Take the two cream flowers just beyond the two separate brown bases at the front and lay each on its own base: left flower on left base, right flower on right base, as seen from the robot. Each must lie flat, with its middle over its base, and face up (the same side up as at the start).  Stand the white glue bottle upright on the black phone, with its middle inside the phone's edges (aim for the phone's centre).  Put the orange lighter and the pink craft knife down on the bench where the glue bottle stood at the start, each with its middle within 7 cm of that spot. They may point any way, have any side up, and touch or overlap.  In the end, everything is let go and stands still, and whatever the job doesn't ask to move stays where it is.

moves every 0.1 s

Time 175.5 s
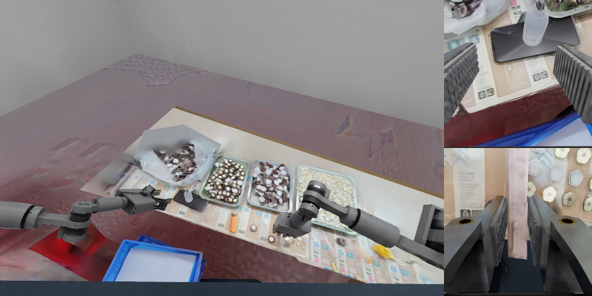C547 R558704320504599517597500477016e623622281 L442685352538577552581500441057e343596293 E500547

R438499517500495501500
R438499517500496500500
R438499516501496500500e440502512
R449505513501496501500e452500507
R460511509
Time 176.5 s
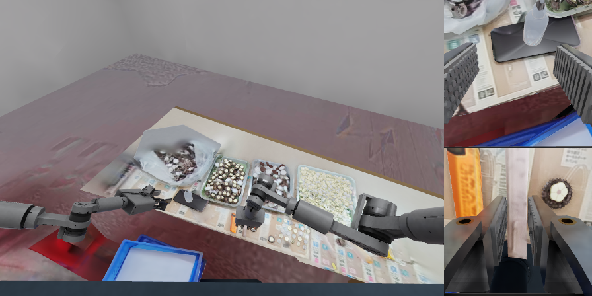C547 R526710329502598517599501484016e593623289 L442685352538577552581500441057e343596293 E500547

hold
hold
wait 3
R500507502
R501513503
R501514502
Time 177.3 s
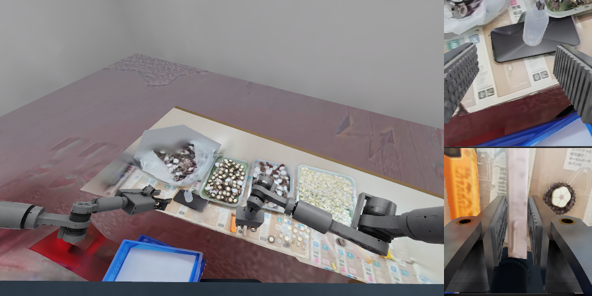C547 R527713330502598518599500484016e593623290 L442685352538577552581500441057e343596293 E500547

R501513500
R500510499e499497506
R500508499e500496508
R500504501500499499514
R499501501500499500513
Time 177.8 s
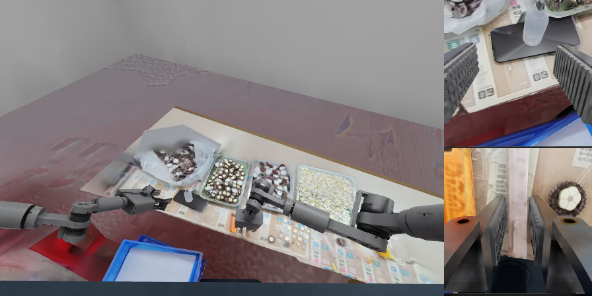C547 R526717330502598517599500484021e592622291 L442685352538577552581500441057e343596293 E500547

R500500501500500500511
hold
hold
hold
R500495500
R500489500
